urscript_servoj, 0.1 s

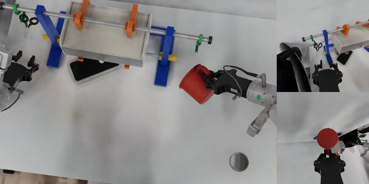R joints 80 68 -101 -104 -92 -20 -18, 446 -143 160, 37 71 -59, -72 62 30, 14. L joints 64 71 -40 -123 -67 15 11, 431 374 159, 86 -12 -49, -20 -97 -12, 31. Camera 129 14 1100, 25 3 -97, 13 -99 0
servoj([1.3948, 1.1835, -1.7671, -1.8097, -1.6053, -0.3528, -0.3208]) # right
rq_move(205) # right
servoj([1.1150, 1.2422, -0.7006, -2.1388, -1.1763, 0.2592, 0.1856]) # left
rq_move(142) # left

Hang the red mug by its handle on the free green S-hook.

servoj([1.3505, 1.1430, -1.7845, -1.7081, -1.7645, -0.1303, -0.5036]) # right
rq_move(255) # right
rq_move(141) # left
